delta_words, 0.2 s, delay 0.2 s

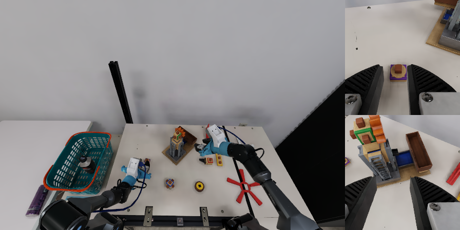R 164 616 404, -45 67 59, 84 8 54, 47. L -147 789 383, 24 47 85, 96 -1 -27, 30. Camera 853, 2 71 70, 100 -3 0

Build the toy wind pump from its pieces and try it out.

R right 0 open 1 L right 4 down 18 away 9 tipnear 2 tipleft 1 close 1
